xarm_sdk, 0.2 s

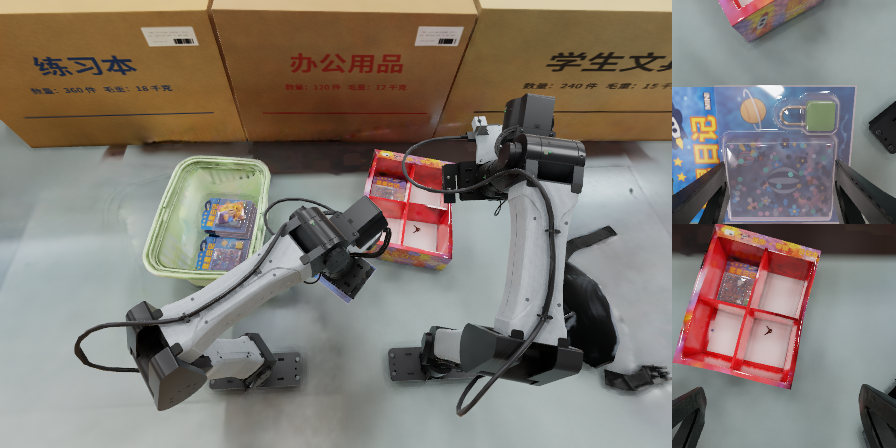R 274 -246 317, 47 -2 -88, 1 -100 3, 98. L 155 2 204, 19 -17 -97, -65 -76 1, 68. Camera -108 34 867, 49 -3 -87, -4 -100 1
right.set_servo_cartesian([274.0, -246.3, 316.9, 178.3, -28.2, 1.3])
right.set_gripper_position(850)
left.set_servo_cartesian([154.5, 1.5, 203.7, 179.5, -14.7, -40.6])
left.set_gripper_position(588)

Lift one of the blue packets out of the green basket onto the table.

left.set_servo_cartesian([164.0, -8.5, 147.6, 180.1, -15.5, -39.7])
left.set_gripper_position(541)
